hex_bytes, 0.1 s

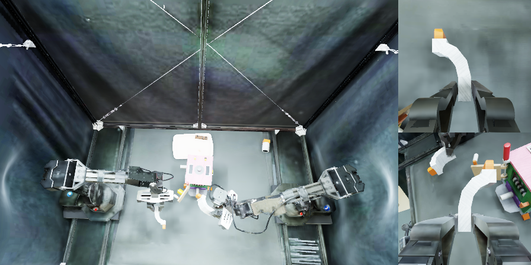R 71 1042 144, -68 73 5, 35 26 90, 16. L -168 1110 158, -2 94 -33, -100 -3 -2, 16. Camera 1254, 2 90 44, 100 -2 0

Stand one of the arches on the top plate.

8DD84D7E07E3861883FFC86775D8268637FE6F7FFF
